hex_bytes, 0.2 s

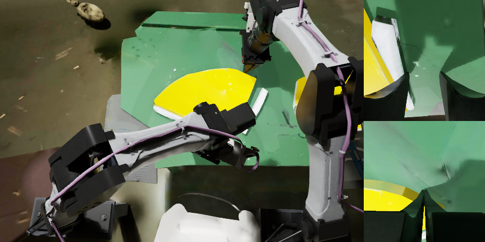R 168 725 380, -17 98 10, 99 16 3, 0. L 11 725 159, 1 100 7, -43 7 -90, 41. Camera 739, -4 96 28, 100 4 0

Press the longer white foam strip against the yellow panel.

7F97FF800800800800FFF8027DB801800800800710
